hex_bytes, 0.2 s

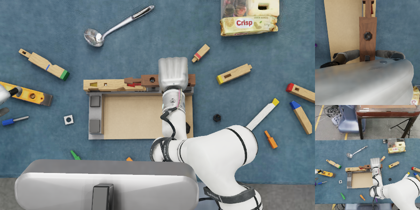R 21 971 227, -18 98 -1, -3 0 100, 32, tips 3 97 120, -9 125 147, -17 78 93, -35 75 87, -51 83 81. L -410 922 151, 28 96 -1, 64 -18 74, 42, tips 0 86 125, 19 124 151, 18 80 75, 34 84 73, 51 87 68. Camera 1136, 0 99 15, 100 0 0

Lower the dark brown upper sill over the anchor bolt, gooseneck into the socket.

7FC806837800800800FFF80080080080080080080080080080080080080080080080080080080080080087D800800800800800800800800800800800800800800800
